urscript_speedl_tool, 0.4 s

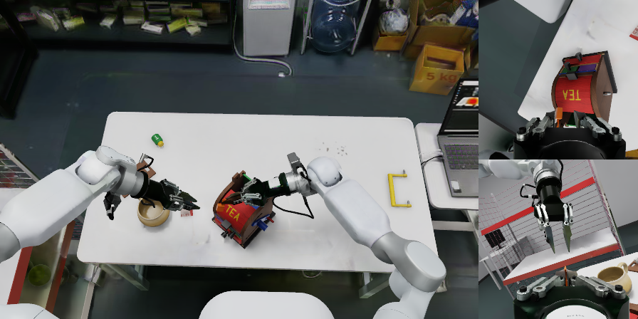R -64 1080 425, -96 15 -23, -15 39 91, 4. L -144 1064 413, 70 71 -1, -38 38 85, 29. Camera 1338, -2 89 46, 100 2 0

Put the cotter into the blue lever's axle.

speedl(in_tool([-0.002, -0.024, -0.076, -0.05, 0.35, 0.56]), a=5) # right
rq_move(255) # right
speedl(in_tool([-0.014, -0.033, 0.007, 0.23, -0.40, -0.52]), a=5) # left
rq_move(171) # left
